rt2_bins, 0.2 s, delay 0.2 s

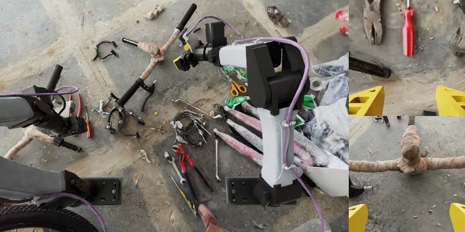R 526 -31 149, 36 72 -60, 85 -52 -11, 78. L 206 379 123, -2 0 -100, 24 -97 0, 47. Camera 84 0 799, 26 0 -97, 0 -100 0

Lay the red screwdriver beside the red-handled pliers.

0 128 128 128 128 128 128 39 128 128 128 128 128 128 127
